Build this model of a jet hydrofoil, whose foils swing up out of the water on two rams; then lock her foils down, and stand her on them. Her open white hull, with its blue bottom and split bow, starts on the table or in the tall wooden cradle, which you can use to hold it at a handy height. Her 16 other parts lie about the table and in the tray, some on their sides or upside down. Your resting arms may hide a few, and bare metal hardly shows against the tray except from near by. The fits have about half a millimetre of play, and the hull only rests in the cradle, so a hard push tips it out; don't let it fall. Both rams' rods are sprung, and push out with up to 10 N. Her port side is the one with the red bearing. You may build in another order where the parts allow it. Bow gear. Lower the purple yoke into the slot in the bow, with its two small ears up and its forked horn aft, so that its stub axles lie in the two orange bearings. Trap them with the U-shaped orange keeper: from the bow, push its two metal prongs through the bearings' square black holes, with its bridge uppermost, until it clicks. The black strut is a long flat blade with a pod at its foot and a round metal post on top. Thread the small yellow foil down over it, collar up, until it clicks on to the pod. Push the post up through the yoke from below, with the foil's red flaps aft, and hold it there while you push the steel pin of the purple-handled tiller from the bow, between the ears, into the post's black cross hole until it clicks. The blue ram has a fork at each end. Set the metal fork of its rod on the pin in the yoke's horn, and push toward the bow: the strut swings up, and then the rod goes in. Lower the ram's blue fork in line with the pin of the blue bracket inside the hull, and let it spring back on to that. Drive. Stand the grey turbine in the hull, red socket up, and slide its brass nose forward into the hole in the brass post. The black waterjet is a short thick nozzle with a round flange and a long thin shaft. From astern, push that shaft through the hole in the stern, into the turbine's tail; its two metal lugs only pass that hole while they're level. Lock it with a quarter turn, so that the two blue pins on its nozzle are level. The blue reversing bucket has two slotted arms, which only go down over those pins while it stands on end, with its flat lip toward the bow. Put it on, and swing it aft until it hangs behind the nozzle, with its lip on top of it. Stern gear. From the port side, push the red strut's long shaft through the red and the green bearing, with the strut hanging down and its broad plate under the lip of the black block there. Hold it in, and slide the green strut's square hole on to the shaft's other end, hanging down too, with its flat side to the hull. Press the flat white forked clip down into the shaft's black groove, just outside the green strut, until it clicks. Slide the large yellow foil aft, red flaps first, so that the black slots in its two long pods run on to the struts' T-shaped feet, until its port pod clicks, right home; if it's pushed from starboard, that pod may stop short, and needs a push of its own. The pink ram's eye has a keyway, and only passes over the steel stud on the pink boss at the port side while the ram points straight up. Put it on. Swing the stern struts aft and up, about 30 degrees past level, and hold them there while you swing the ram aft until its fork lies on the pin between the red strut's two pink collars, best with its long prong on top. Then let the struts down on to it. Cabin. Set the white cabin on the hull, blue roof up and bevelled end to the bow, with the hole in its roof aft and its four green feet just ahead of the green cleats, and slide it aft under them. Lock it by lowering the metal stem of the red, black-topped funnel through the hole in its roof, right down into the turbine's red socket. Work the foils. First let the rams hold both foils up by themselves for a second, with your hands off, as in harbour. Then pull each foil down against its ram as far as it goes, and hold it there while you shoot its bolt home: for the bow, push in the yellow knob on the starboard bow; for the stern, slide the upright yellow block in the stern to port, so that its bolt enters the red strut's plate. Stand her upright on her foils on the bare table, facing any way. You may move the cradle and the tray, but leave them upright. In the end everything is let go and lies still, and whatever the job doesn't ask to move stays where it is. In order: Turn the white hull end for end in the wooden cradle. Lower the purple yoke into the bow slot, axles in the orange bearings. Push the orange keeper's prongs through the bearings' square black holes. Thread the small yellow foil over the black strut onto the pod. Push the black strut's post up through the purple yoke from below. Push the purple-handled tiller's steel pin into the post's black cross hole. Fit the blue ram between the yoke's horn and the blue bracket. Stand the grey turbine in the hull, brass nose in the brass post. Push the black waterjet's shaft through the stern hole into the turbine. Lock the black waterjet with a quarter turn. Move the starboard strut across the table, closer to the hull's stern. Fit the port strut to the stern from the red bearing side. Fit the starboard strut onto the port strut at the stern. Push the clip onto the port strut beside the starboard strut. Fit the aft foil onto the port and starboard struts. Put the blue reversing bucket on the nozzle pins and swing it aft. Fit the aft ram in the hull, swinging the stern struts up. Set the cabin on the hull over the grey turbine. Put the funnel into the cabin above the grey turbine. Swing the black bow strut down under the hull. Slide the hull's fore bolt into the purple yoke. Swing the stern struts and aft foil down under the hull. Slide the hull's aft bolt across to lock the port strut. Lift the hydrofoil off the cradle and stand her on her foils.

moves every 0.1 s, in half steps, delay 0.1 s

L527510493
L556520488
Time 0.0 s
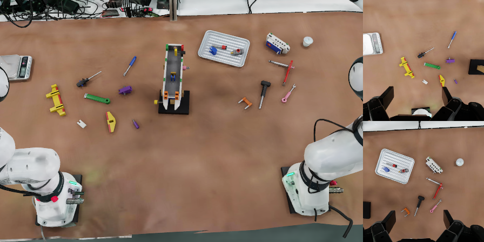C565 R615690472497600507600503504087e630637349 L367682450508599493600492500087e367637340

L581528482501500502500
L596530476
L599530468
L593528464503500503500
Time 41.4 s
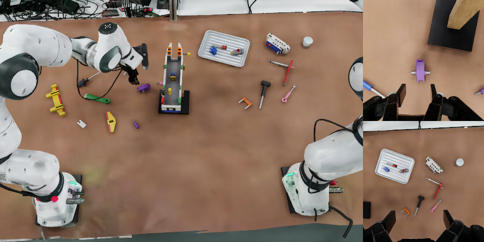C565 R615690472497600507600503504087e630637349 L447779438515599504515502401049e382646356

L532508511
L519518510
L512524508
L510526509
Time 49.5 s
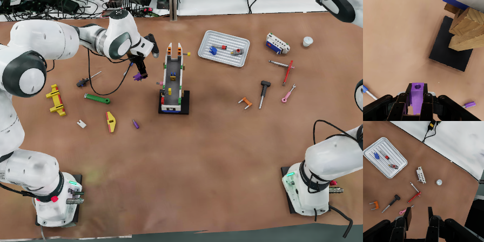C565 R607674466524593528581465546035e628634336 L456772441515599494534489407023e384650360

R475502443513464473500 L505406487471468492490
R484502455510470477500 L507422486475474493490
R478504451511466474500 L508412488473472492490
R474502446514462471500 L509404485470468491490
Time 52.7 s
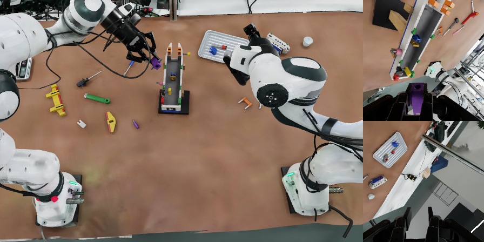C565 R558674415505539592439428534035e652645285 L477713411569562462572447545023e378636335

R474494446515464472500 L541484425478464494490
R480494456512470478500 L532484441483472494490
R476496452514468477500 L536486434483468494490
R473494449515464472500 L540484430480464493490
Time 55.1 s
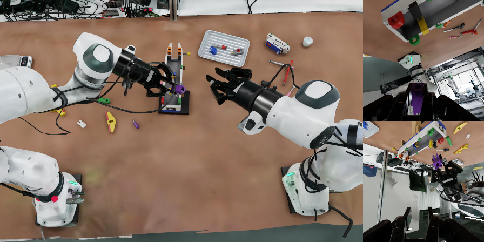C565 R521673371435532569429504430035e675649299 L496712382585549481536471588023e378633303

R473568476514452464500 L499486503502496495490
R480578482514452464500 L498490501
R480582489512456467500 L497496497
R478580494512460471500 L497500497
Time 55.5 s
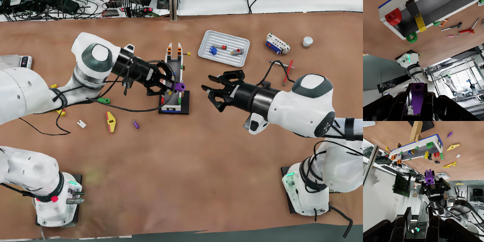C565 R518681369427540556447520417035e675646307 L496710383586547483534470589023e378633302

R476570495510466477500 L498502496
R479550496507476484500
R476536499504484490500
R472524501504488494500e461478520
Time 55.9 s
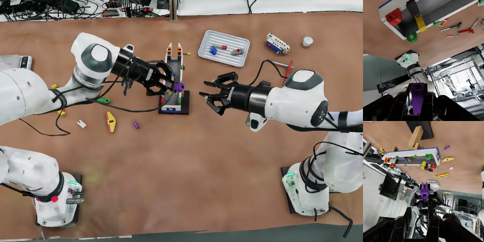C565 R516690370425546548461528412035e671643312 L496710382587547483534470589023e378634302

R469516504503490497500
R469512508500494500500
R470512510
R472512511
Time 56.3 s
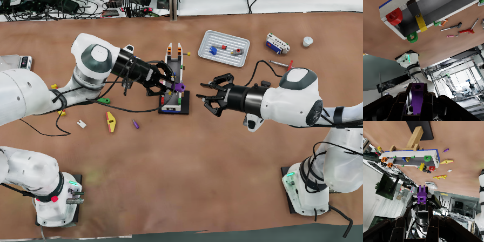C565 R514693370425547546465531412035e668641314 L496710382587547483534470589023e378634302

R472510511
R474510511
R476506505
R481504501
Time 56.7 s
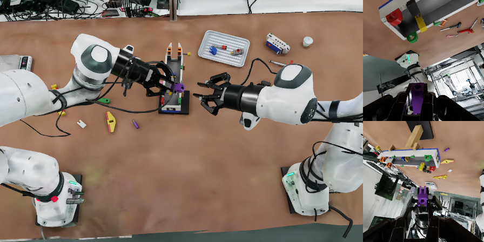C565 R512695372425547546465530411035e663639315 L496710382587547484534469589023e378634301

R485502500
R488502498
R493500499
R493500499
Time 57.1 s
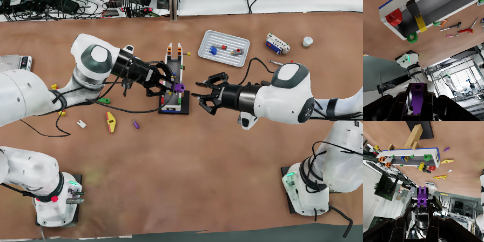C565 R511695372425547546465530411035e662638315 L496710382587547484534469589023e378634301

R493500499
R492500497
R492500497
R492500497
R492500497
R493500499
R493502499
R494502500
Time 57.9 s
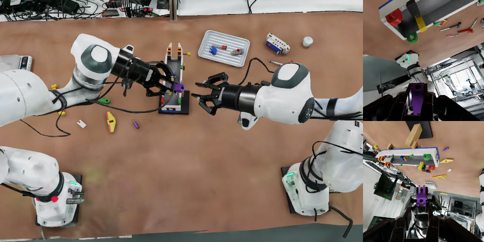C565 R510695372424547545465530411035e661638315 L496710382587547484534469589023e378634301

R496502500
R496500500
hold
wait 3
R484510509500496500500
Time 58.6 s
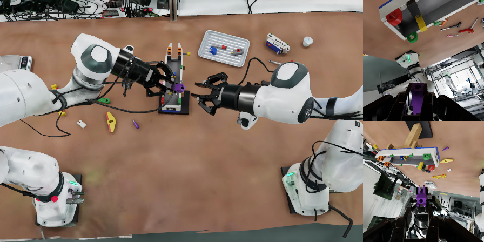C565 R510695372424547545466530411035e660638315 L496710382587547483534469589023e378634301

R472518516
R472518516
R466518518
R466516516
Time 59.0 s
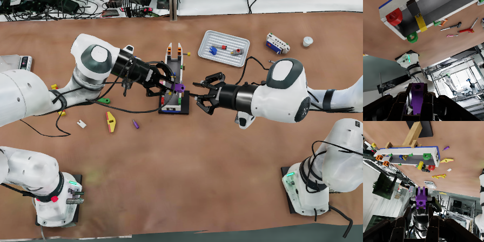C565 R508697373424546545466531411035e656637316 L496710382587547483534469589023e378634301

R469514513
R471510509
R474508506
R476506504
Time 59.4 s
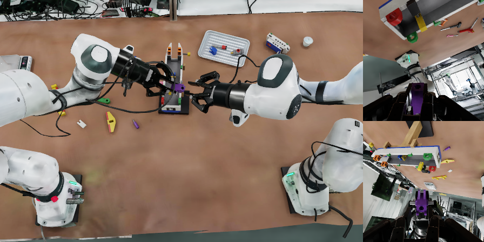C565 R504700376424547544467530411035e651635320 L496710382587547483534469589023e378634301

R481502501
R482502503
R483502505
R484500504
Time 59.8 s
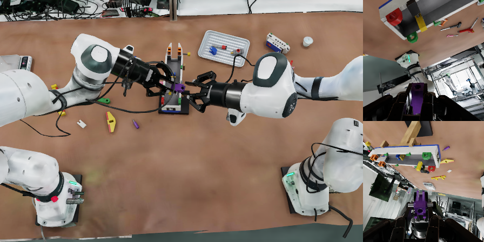C565 R502701377424548543468530410035e648634322 L496710382587547483534469589023e378634301

R486498503
R489496500
R493496499
R495494498
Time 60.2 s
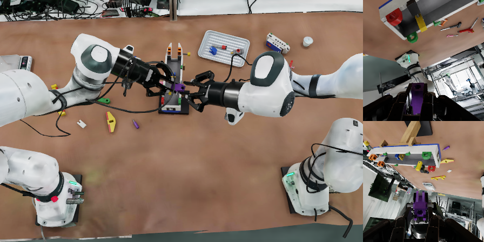C565 R501702378424548543468530410035e647634323 L496710382587547483534469589023e378634301

R496494500
R496494500
R496494500
R497496499
R497496497
R497496499
R497496499
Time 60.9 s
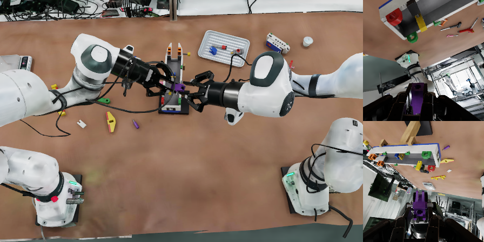C565 R500702377423548543468530410035e647634324 L496710382587547483534469589023e378634301

R498496501
R498496501
R498496501
R499496498
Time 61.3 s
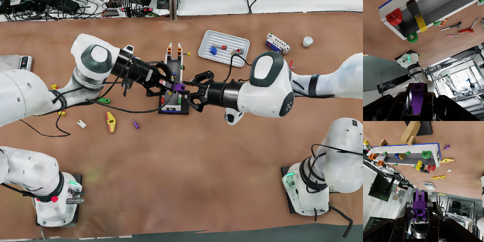C565 R500702378423548543468530410035e647634324 L496710382587547483534469589023e378634301

R499496498
hold
hold
hold
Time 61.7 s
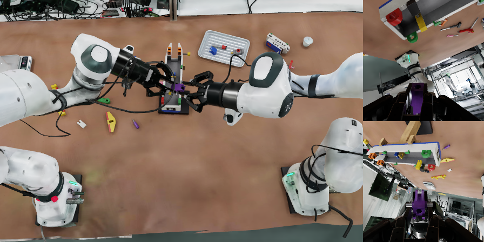C565 R500701377423547544467530410035e647634324 L496710382587547483534469589023e378634301

hold
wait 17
R502502499500500500465
R502502499500500500465
R502502499500500500466
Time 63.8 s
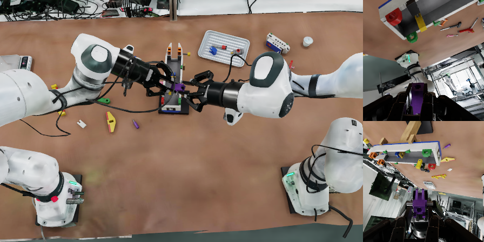C565 R500701377423547544467530410028e647634324 L496710382587547483534469589023e378634301

R502504499500500500478
R502504499500500500478
R502504499500500500478
R504504498
R504504498
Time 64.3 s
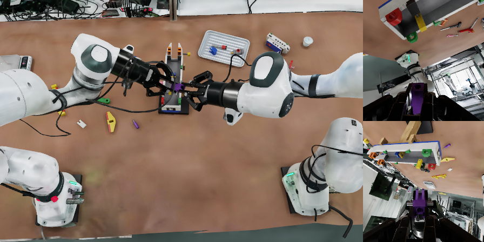C565 R500701377423547544467530410022e647634325 L496710382587547483534469589023e378634301

R504504498
R504504498
R504504498
R504504498
R504504498
R502502499
R502502499
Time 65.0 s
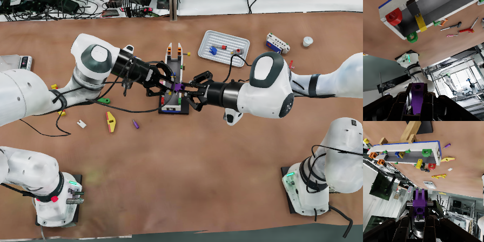C565 R500701377423546544467530411022e647634325 L496710382587547483534469589023e378634301

R502502499
R502502499
R502504499
R502502499
R502502499
R502502499
R502502499
R502504499
R502504499
R502504499
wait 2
L498500501500500500514
L498500501500500500512
L498500501500500500512
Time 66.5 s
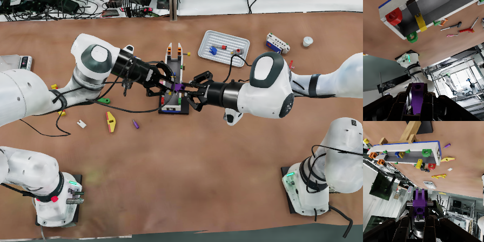C565 R500701377423547544467530410022e647634325 L496710382587547483534469589026e378634301

L498500501500500500506
R497490503
R495484504
R495484504
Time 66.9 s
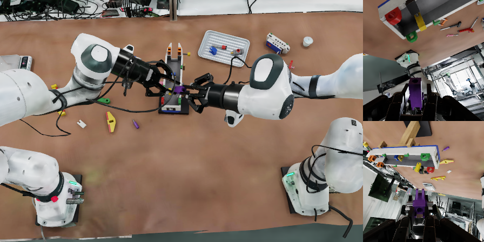C565 R501703377424548544468530410022e647634325 L496710382587547483534469589035e378634301

R495486504
R495488504
R493488505
R493490505
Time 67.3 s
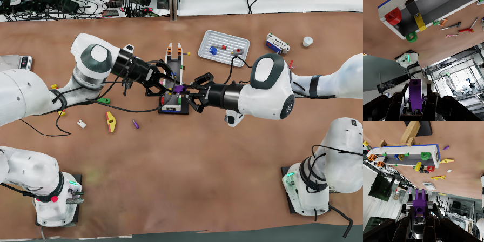C565 R501702377423547544467530410022e648634324 L496710382587547483534469589035e378634301

R493492505
R493492505
R493492505 L474490504
R493492505 L447476513
R493492505 L422464516498500501500
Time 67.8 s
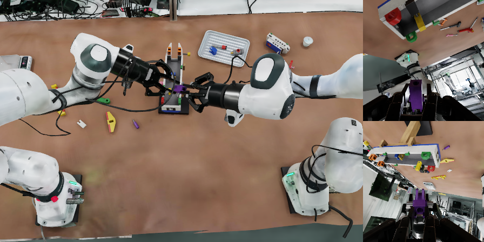C565 R501702377423547544467530410022e648634324 L495709383587546483534469589035e378634301

R493492505 L429466512
R494494502 L439474531486494503500
R496498500 L452484547474490504500
R496500500 L465492547472490505500
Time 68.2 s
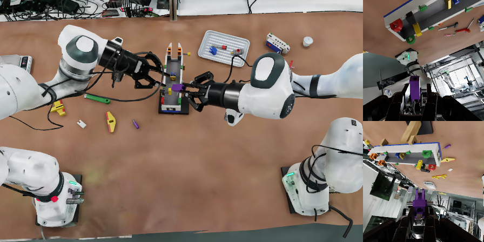C565 R501701377423546544467530411022e648634324 L486705388588544482533471590035e376634301

L481500566463490504500
L496506581457488505500
L506506569462492502500
L510510578460492501500
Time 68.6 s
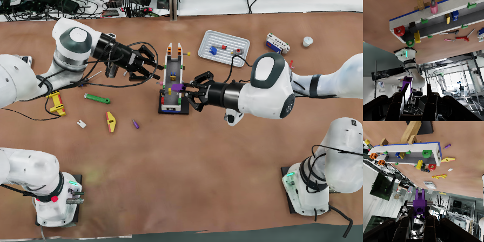C565 R501701377423546544467530411022e648634324 L482705396589542482526487596035e376633307

L511510584455492501500
L509506570464494502500
R495506524490510497490 L508504579462492502500
R492508549481524495490 L508504583458492502500
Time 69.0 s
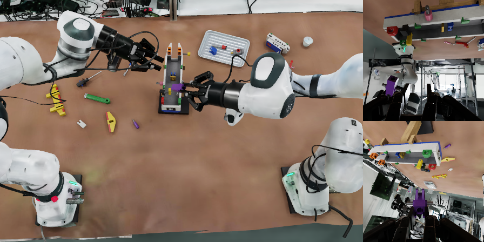C565 R501701378423546544466529411022e648634324 L482707407590538479521505598035e377633321

R493512551484522493490 L507502566464494502500
R492524564483526490490 L507504575460492501500
R490532571478532489490 L508506583456492503500
R491530558483526490490 L507502566464494502500
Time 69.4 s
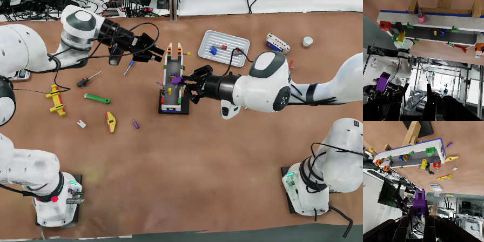C565 R500699385429551549455521413022e645634323 L482708418591534477515523596035e377636333

R490530560480528489490 L508502577461494501500
R487528568478532489490 L508504583457492500500
R486522555483526490490 L507502566464494502500
R479522560481526490490 L507502575462492502500
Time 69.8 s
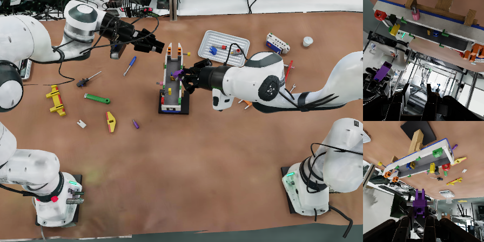C565 R500701394439559554442513420022e642633324 L482709429593530477510540591035e377639344

R478524567478530489490 L507502581458492502500
R480522558481524490490 L507498566464494502500
R477522561480526489490 L507500575461494501500
R478526567477530490490 L508504583457492500500
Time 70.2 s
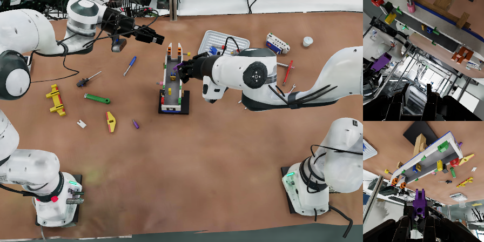C565 R499702402449566556431507428022e637633327 L482711439594526477505556583035e377644353

R480524556481524490490 L508502568464494502500
R477524561480526489490 L508502577461494501500
R478526567478530488490 L508502583459492500500
R480524556480524489490 L508498568466494501500
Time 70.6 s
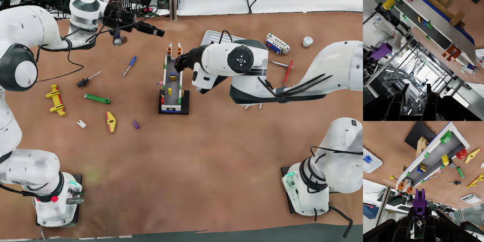C565 R498703411459573555421501439022e631633330 L482713450595521478501570571035e377650362

R476522564478526489490 L509498574463494500500
R475526571476530488490 L509498581459492500500
R477526581471536488490 L510496563468496500500
R471526587471540486490 L510494541480498499500
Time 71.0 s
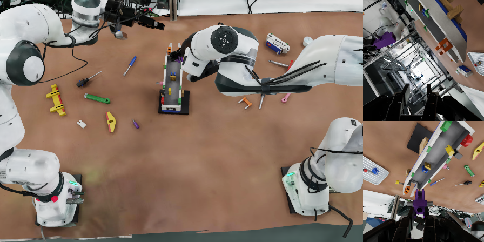C565 R498705420470580552412497453022e622634333 L482714460596518480497582557035e377656369

R468526591469540487490 L511492521489502500500
R464528592469540487490 L509488507494502500500
R465528594469540487490 L510486503
R466530598469540487490 L509486501
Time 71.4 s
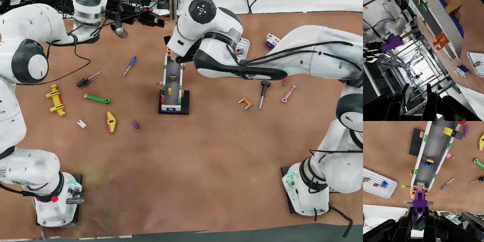C565 R496706431484589544403495475022e608638338 L482715464597516480497585553035e377660373

R466534598469538489490 L511486500
R466536592472534490490 L511486500
R467536574477526492490 L511486500
R471546551484518493490 L509486501
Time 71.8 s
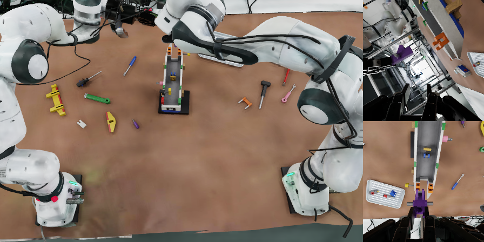C565 R495708444496594533400498496022e593647347 L482715464597516480497585553035e377660373

R473550530488510496490 L509486501
R480552515490506497490 L508490499
R485546506491506499490 L506492500
R493536503491504499490 L506494498
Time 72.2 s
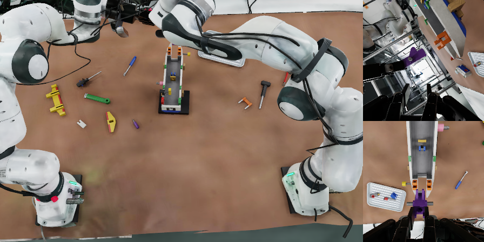C565 R492713449500596529400500501022e586654352 L482714464597515480498585553035e377660373

R494534500494504500490 L506494500
R496534500494504500490 L506494500
R494538500494504500490 L506494500
R494542500494502500490 L506494500
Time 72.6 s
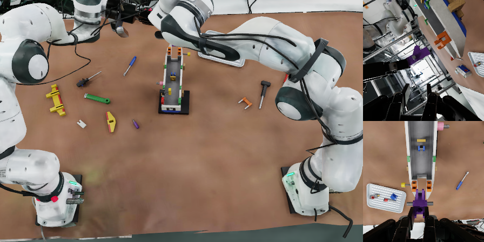C565 R492715450501596529400500502022e585655353 L482714464597515480498585552035e377660373

R494542500494502500490 L504494500
R494536500494502500490 L504496500
R494532500494502502490
R494528500494502502490
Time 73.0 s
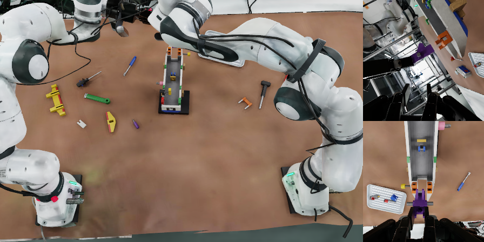C565 R492717449502596528400501502022e584656353 L483713464596516479497585552035e378660373

R494526500494502502490
R494524500494502502490
R494524500494502502490
R494524500494502502490
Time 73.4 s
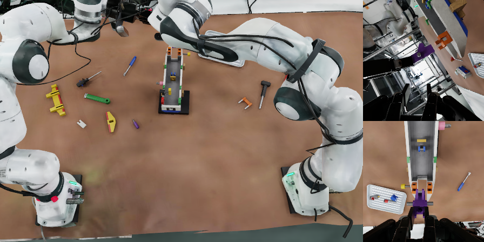C565 R492717450502596528400501502022e584656353 L483713464596516479497586552035e378660373

R494524500494502502490
R494524500494502502490
R496522500
R494516502
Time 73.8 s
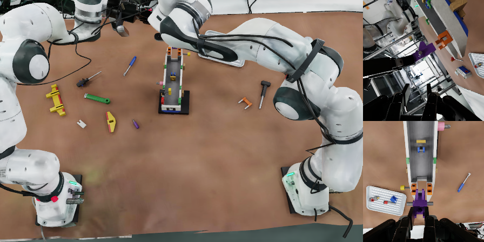C565 R492719449502596527400501503022e584656354 L483713464596516479497586552035e378661373

R494508500
R494502500
R493498499
R493498499
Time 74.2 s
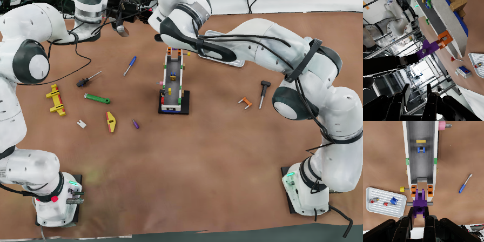C565 R492721450502597526400501503022e584657354 L483713464596516479497586552035e378661373

R493498499
R494498500
R496498500
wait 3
R498506501
R498514501
R500522500
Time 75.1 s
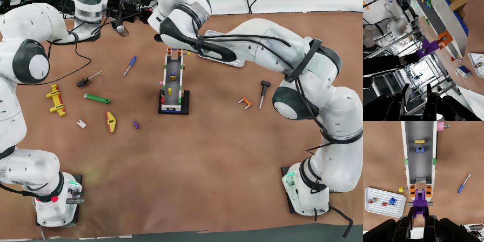C565 R491721449501597526400500503022e584657354 L483713464596516479497586552035e378661373

R500528500
R502532499
R503530497
R505526496
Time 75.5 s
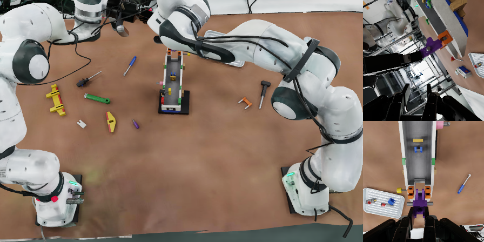C565 R491724450501597526400500503022e583657355 L483713464596516479497586552035e378661373

R507524495
R507522495
R507522495
R507516495
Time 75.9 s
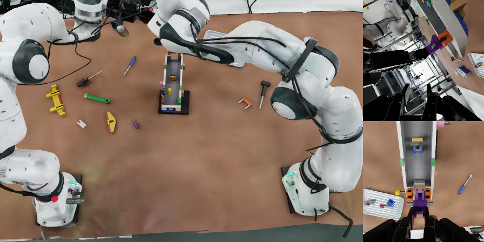C565 R491727450501597526400500503022e583658355 L483713464596516479497586552035e378661373

R507512495
R507508495
R507506495
R507506495
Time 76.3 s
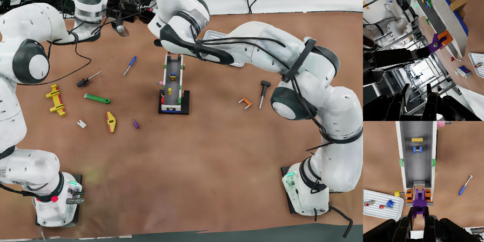C565 R491728450501597526400500503022e583658355 L483713464596516479497586552035e378661373

R507504495
R507504495
R505500496
R505496496
R505494496
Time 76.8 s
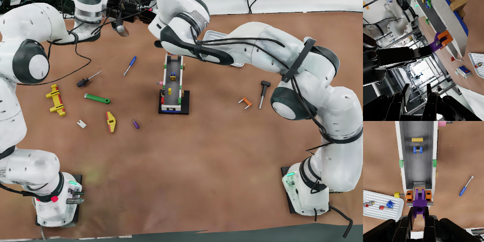C565 R491729450501597526400500503022e583658355 L483713464596516479497586552035e378661373

R505494496
R505494496
R505492496
R505492496
R505492496
R505492496
R505492496
R505494496
R505494496
R505498496
R506500498
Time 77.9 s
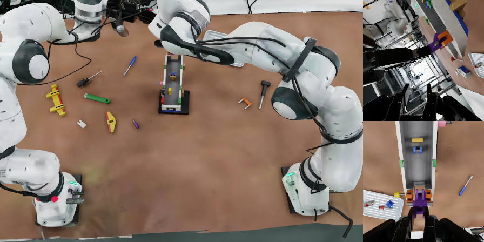C565 R491728450501597526400500503022e583657354 L483713464596516479497586552035e378661373

R504500498
R504500498
R504500498
R504500498
R504502498
R504504498501500502490
R504506498
R506506498
R505504496
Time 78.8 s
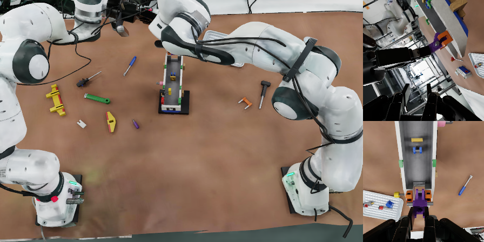C565 R491729450500597526400499503022e583657354 L483713464596516479497586552035e378661373

R503502497
hold
hold
hold
